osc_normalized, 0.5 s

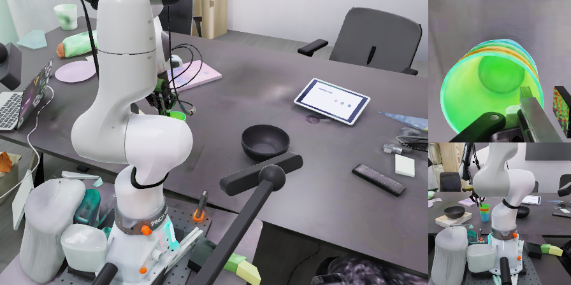R 464 161 145, -2 -12 -99, 10 99 -12, 22. Camera -571 -378 899, 75 26 -61, 33 -95 0

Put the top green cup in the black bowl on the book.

[-0.008, -0.004, 0.041, -0.003, 0.005, 0.007, 0.99]
